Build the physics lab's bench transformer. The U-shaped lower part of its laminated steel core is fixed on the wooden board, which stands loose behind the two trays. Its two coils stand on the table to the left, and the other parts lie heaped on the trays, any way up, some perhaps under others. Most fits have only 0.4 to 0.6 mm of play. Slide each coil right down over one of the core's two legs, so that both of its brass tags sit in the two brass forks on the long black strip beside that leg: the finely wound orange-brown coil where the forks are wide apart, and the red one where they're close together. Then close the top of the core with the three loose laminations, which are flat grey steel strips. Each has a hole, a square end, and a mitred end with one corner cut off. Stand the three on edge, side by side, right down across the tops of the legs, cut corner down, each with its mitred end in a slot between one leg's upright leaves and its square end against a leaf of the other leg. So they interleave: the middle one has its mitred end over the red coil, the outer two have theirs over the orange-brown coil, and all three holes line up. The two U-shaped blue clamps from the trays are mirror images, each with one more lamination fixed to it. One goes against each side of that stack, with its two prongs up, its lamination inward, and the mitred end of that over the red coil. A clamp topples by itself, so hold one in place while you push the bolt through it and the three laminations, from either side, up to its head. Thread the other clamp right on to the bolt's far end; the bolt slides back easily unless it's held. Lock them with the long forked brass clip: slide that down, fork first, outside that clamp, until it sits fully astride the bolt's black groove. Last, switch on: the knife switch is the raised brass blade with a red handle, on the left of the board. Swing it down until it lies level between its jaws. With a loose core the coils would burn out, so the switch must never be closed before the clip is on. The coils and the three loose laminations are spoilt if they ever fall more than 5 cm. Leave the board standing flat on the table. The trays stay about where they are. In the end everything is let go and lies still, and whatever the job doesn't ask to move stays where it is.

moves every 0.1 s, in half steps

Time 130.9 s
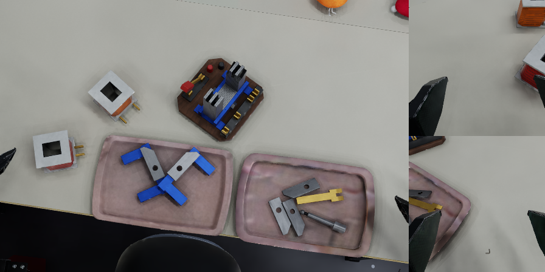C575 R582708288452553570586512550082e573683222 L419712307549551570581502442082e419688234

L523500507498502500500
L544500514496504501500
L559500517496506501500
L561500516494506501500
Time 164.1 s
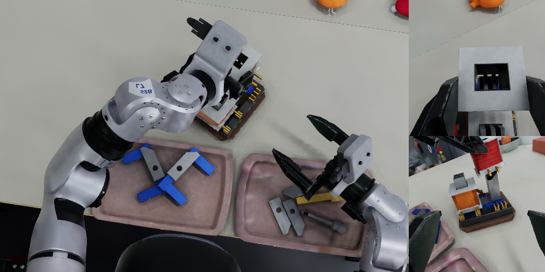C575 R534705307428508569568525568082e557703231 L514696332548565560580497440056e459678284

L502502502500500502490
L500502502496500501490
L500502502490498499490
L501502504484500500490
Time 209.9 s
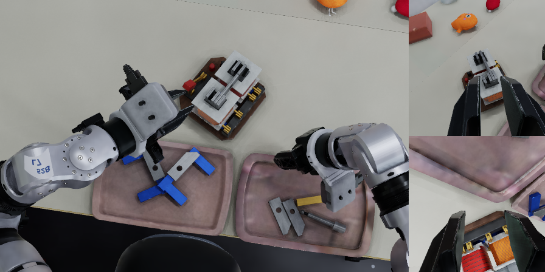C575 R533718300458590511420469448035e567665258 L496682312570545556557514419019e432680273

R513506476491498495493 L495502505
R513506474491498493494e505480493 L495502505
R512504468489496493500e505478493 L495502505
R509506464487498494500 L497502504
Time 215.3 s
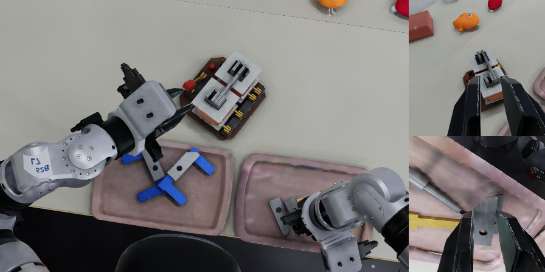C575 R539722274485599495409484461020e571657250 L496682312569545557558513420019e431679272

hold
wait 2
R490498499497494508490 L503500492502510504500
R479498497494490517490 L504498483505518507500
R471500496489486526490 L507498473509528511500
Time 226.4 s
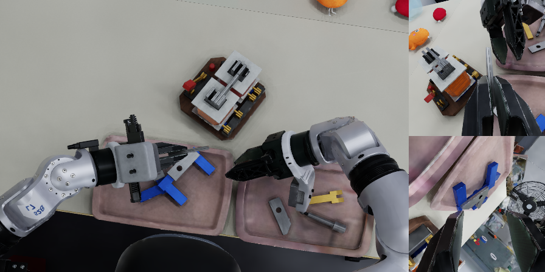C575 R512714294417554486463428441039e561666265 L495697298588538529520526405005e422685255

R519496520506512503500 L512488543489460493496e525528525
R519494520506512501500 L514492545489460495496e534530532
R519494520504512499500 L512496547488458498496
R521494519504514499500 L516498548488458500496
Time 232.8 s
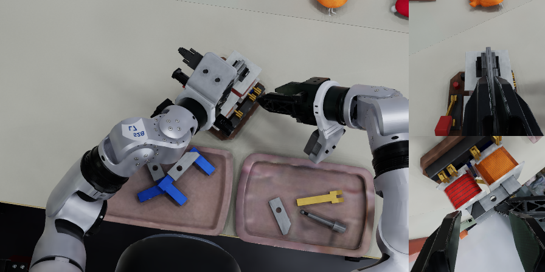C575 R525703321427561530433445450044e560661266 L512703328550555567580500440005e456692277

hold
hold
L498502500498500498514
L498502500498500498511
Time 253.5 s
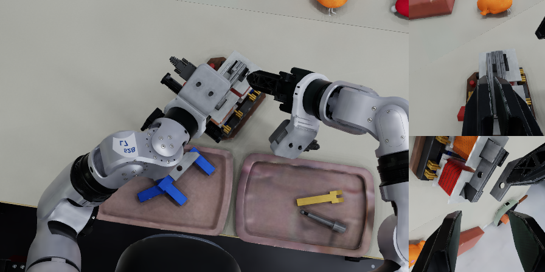C575 R521695324441568543424435499043e562662264 L507698325546549574579515441005e453692276

R504508498 L503502496
R504508498
R504506498
R504504499
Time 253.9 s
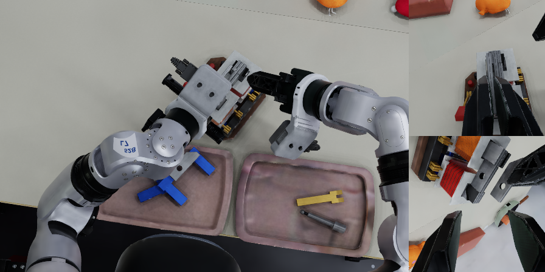C575 R522695324441569543424435500043e562662264 L508698325546550574579514441005e453692276

R504504499
hold
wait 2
L502504500
L502506500
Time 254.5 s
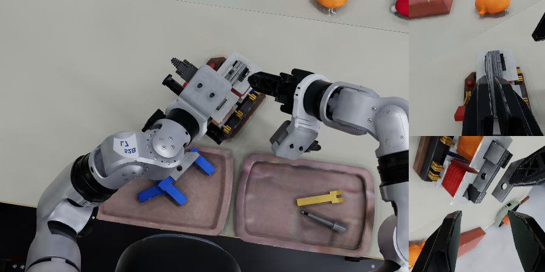C575 R522696323442569543423436500043e562662264 L508699325547549573579514440005e453692276

L502508500
L500508500
L500506500
L500506500
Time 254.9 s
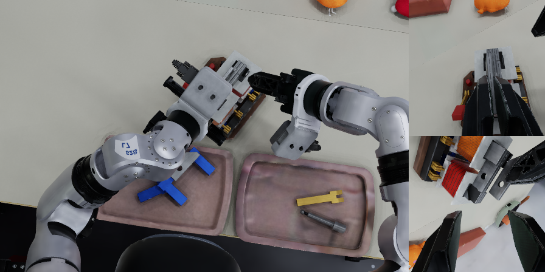C575 R522696323442569543423436500043e562662264 L508700325546550573579514440005e453693276

L500504500
hold
hold
hold
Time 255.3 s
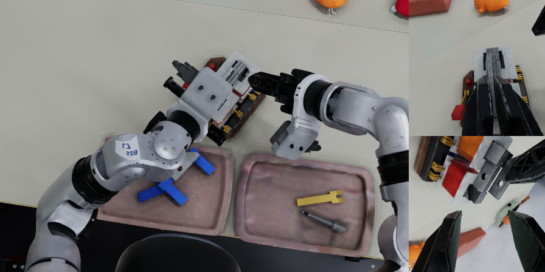C575 R522696323442569543423436500043e562662264 L508700325546550573579514441005e453693276

L502502500
L504502498498500500496
L506502497
L504502498
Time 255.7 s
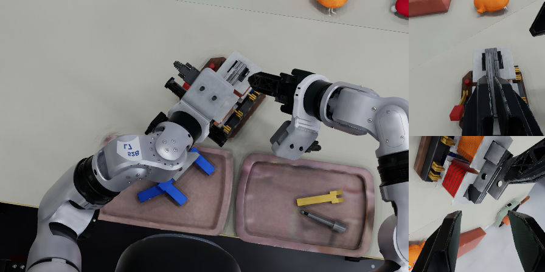C575 R522696323442569543423436500043e562662264 L509700325546550574579514441005e454693275

L504504498
L504504498
L502506498496500497496
L500508500491502491496
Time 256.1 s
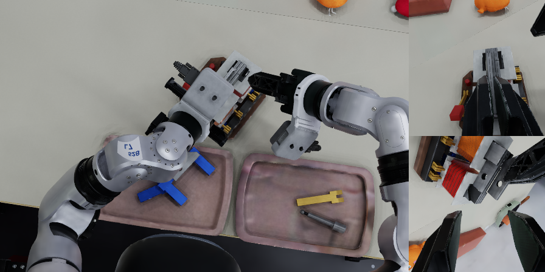C575 R522696323442569543423436500043e562662264 L508700325546549574580513441005e454693275

L498510500488502487496
L498510500486502486496
L498510500488500485496
L498512500491502489496
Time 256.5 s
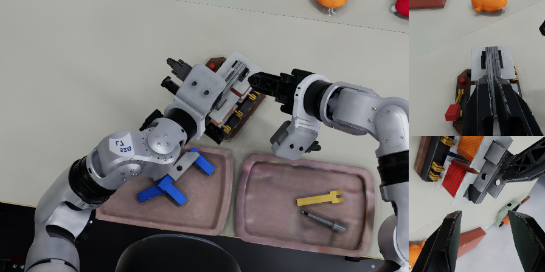C575 R522696323442569543423436500043e562662264 L508701325551550571580503440005e452694274

L498514500491502491496
L498516500491502493496
L500508502495500495496
hold
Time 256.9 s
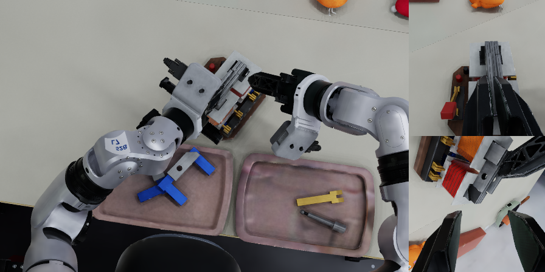C575 R522696323442569543423436500043e562662264 L508703325553551568580498439005e451695274

hold
hold
L500502500498500500514
L500502500498500500511
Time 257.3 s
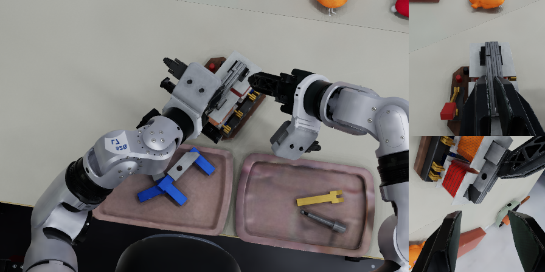C575 R522696323442569543423436500043e562662264 L508703325553550568580498440011e451695274

L500502500498500500507
hold
hold
hold
L498494498
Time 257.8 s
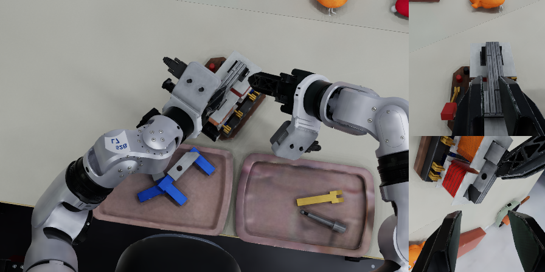C575 R522696323442569543423436500043e562662264 L508703325553551568580498440014e451695274

L498486496
L495476493
L495466493
L497472494
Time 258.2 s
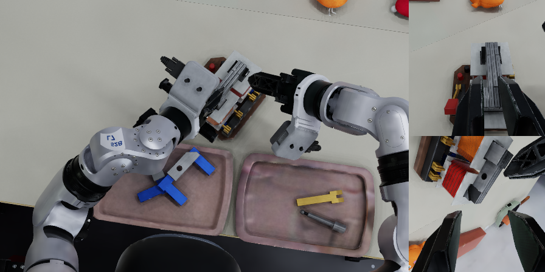C575 R522696323442569543423436500043e562662264 L507701324553552567580498440014e451694274

L500482498
L500490500
L502492502
L502492502
L502492502
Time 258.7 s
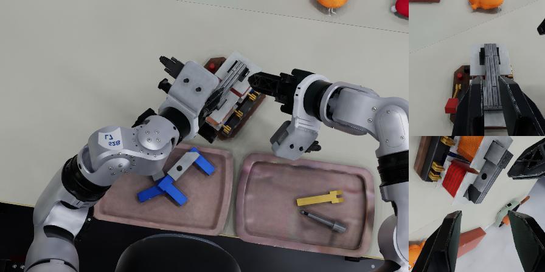C575 R522696323442569543423436500043e562662264 L507700324553552567579498439014e452694275

L502492502
L500494502
hold
hold
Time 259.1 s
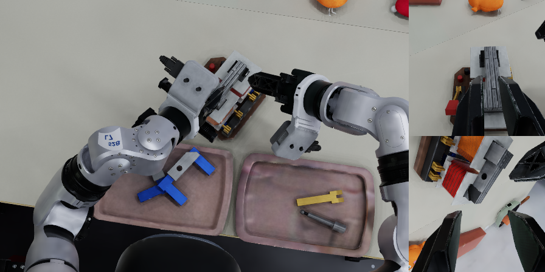C575 R522696323442569543423436500043e562662264 L507699324553551568580498440014e451693275

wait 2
R495506491503494494500 L490500497504510503500
R489514481507486489500 L477500493507518509500
R487516479507484489500 L466502486510528515500
R488510485507486491500 L465508476510534517500
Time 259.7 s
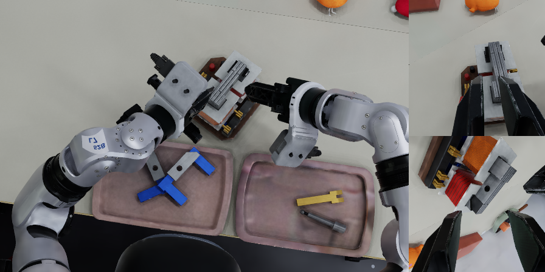C575 R521698320443571541420440493043e563663263 L502698323558551564572505431014e444690274

R490508487507488491500 L462508471512536517500
R490510485507486489500 L463506466514538516500
R490510483507486489496 L465504464516536516505
R490510483507486491500 L465502464518536514505
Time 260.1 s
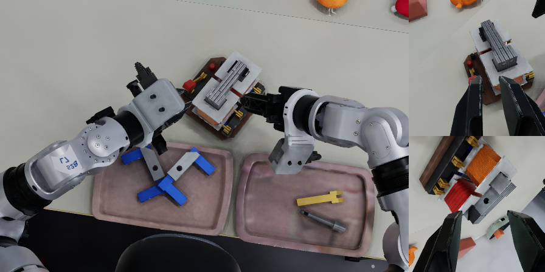C575 R519701318444574538418445485041e564663262 L494699317566552555554518418017e431684269

R490508485507488491495 L471500465518532512500
R490508487507488491500 L474498469517528510500
R490508487507488491500 L480498470515524508500
R490510485507488491500 L479498477515518508500
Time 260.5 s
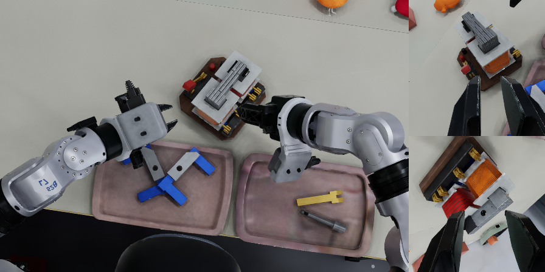C575 R518703315445576536416451477038e564663261 L490700311571552548538528412019e423680262

R490510485507486491500 L481494480517516506500
R490510485507486491500 L480496482515514506500
R490510487507488491500 L482498484515512506500
R490508485507488491500 L484496486513512504500
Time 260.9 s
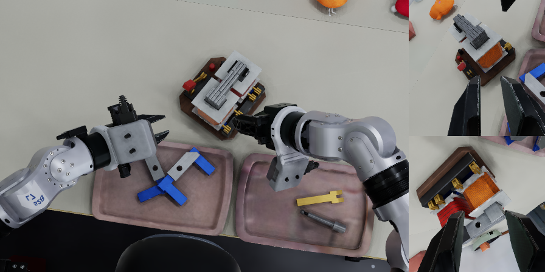C575 R516705312446577534416455470038e565664261 L487699307574551545530535411019e419677258

R490508487507488491500 L486498488513510504505
R492510485507488489500 L484498488513510504505
R492512485507488489494 L484500486513510506500
R490512483507486489494 L484500484513510508500
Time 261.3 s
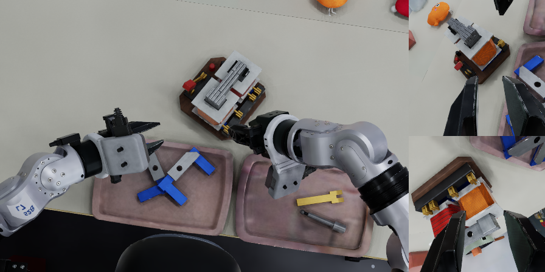C575 R515707309448579533416462461034e565664261 L485699304576549543522543412023e417674253

R492512487507488491495 L486498486513510506500
R494512487507488491500 L488500487511508507500
R492512485507488491500 L486500482515510506500
R492512485507488489500 L483502474519514510500
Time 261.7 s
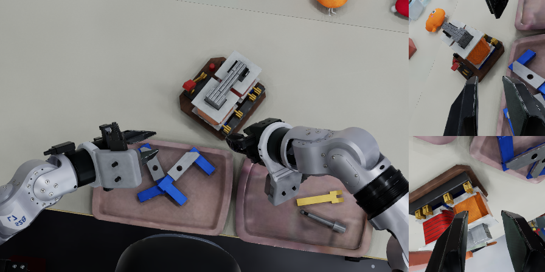C575 R513708306450581532418468453031e565664260 L483700300577549541514549414023e415671250

R492514485507488489500 L484502468526520513500
R492516483507486489500 L487498465532524512500
R490516483505486489500 L492500469532522512500
R492514485505488489500 L495500474530520512500
